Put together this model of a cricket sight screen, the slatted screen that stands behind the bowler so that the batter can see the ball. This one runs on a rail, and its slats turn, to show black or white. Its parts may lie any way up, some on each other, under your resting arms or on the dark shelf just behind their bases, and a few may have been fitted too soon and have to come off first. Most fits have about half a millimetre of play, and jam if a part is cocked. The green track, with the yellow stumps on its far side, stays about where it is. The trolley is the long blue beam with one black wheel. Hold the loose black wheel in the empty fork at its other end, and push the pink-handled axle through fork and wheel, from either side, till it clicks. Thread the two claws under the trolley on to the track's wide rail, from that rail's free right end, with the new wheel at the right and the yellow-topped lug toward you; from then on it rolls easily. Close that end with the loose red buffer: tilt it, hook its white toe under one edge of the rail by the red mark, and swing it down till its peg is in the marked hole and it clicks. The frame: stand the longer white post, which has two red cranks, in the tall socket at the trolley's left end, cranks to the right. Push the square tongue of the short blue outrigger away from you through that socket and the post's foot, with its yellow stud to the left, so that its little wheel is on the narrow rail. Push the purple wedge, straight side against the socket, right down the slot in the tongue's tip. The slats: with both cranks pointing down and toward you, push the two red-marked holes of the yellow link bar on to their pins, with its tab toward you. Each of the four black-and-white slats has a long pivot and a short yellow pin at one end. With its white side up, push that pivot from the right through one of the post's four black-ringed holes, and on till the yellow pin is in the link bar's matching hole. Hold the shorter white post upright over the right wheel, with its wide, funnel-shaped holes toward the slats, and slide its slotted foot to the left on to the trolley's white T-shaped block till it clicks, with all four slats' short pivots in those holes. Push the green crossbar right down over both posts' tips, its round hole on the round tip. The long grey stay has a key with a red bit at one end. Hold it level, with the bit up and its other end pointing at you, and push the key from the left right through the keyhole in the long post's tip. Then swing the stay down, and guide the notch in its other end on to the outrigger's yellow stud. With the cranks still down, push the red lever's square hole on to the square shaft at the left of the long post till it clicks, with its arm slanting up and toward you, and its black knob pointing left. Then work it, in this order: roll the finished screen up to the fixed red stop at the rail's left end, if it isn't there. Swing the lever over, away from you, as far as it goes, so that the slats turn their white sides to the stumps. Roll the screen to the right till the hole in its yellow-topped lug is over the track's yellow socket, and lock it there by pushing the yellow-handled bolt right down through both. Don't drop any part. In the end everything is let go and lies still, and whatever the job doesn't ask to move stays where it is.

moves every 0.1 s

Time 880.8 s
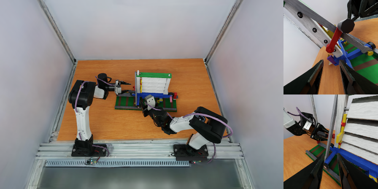C559 R503702363448520583585500553031 L483709392600504503499567426039

L486474516503491504500
L482468521504486506500
L477464516506481509500
L476465508507479512500
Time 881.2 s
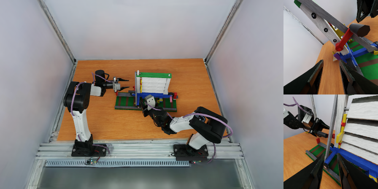C559 R503702363448520583585500553031 L479702396598509515505567426039

L480475489506480516500
L483487474503482519500
L486500464502485520500
L489507462501488520500
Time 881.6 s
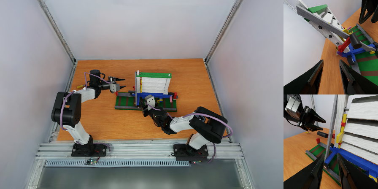C559 R503702363448520583584500553031 L474694389592523532506572431039

L492511470500492516500
L500510473500495513500
L503507476501497510500
L505504475501498508500
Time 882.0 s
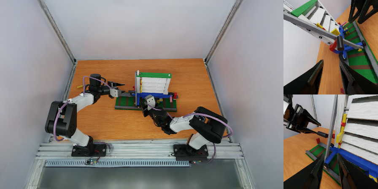C559 R503702363448520583584500553031 L474697381586535537501571430039

L505499478503499506500
L503496485503500504500
L503497489503500502500
L504498490502501501500
